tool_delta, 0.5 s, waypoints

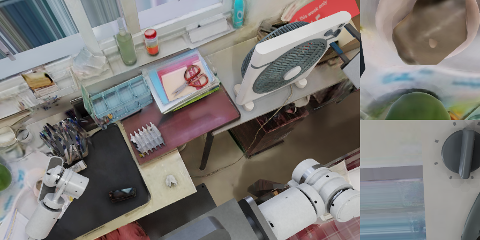R 571 796 665, -45 0 89, -5 100 -2, 85. L -526 1120 205, -48 88 7, -10 2 -99, 62. Camera 1217, 0 92 40, 100 0 0

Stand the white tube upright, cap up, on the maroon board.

R500500500500500500499 L503495490495523467501
